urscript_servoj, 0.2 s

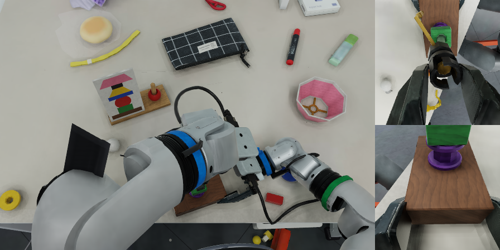R joints -48 -48 59 22 44 -17 71, 234 -54 20, -17 91 -38, 98 19 0, 70. L joints -153 24 -124 2 -106 55 -39, 227 -9 166, 1 1 -100, -99 -12 -1, 29. Camera 76 32 671, 43 -7 -90, -15 -99 0
servoj([-0.8361, -0.8449, 1.0359, 0.3903, 0.7736, -0.3025, 1.2402]) # right
rq_move(39) # right
servoj([-2.6640, 0.4214, -2.1574, 0.0316, -1.8476, 0.9522, -0.6863]) # left
rq_move(164) # left

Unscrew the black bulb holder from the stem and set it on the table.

rq_move(78) # right
servoj([-2.6626, 0.4217, -2.1548, 0.0346, -1.8417, 0.9539, -0.7003]) # left
rq_move(255) # left
